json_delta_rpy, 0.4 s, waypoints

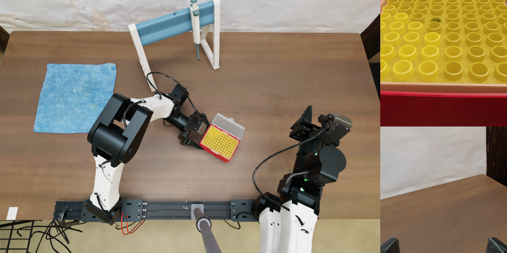R 270 -372 239, 91 -41 -10, -42 -91 -6, 57. L 250 -69 31, -45 -80 -39, -88 48 4, 81. Camera 61 -5 788, 30 -1 -95, 0 -100 1

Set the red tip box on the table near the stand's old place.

{"right": {"position": {"x": -1.7, "y": -2.2, "z": -17.4}, "rotation": {"roll": -2.2, "pitch": 4.0, "yaw": -0.2}, "grip": 0.61}, "left": {"position": {"x": 1.4, "y": -2.9, "z": 41.4}, "rotation": {"roll": -2.2, "pitch": -0.3, "yaw": 0.2}, "grip": 0.42}}
